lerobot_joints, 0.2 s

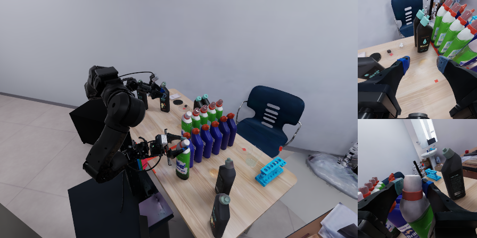R joints -40 9 -19 107 40 -26 57, 208 -204 239, 87 -47 15, -38 -83 -40, 32. L joints 19 -51 -8 118 -51 -3 29, 327 193 263, 84 -33 -42, -36 -93 1, 51. Camera -120 -639 784, 44 66 -60, 83 -55 0
{"right_j1.pos": -39.6, "right_j2.pos": 9.3, "right_j3.pos": -19.2, "right_j4.pos": 106.8, "right_j5.pos": 40.1, "right_j6.pos": -26.5, "right_j7.pos": 57.0, "right_grip.pos": 34, "left_j1.pos": 18.6, "left_j2.pos": -51.3, "left_j3.pos": -8.1, "left_j4.pos": 117.9, "left_j5.pos": -51.3, "left_j6.pos": -3.4, "left_j7.pos": 29.3, "left_grip.pos": 54}

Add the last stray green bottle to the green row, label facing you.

{"right_j1.pos": -39.6, "right_j2.pos": 9.1, "right_j3.pos": -19.3, "right_j4.pos": 106.9, "right_j5.pos": 40.2, "right_j6.pos": -27.4, "right_j7.pos": 56.5, "right_grip.pos": 55, "left_j1.pos": 18.6, "left_j2.pos": -51.3, "left_j3.pos": -8.1, "left_j4.pos": 117.9, "left_j5.pos": -51.3, "left_j6.pos": -3.4, "left_j7.pos": 29.3, "left_grip.pos": 55}
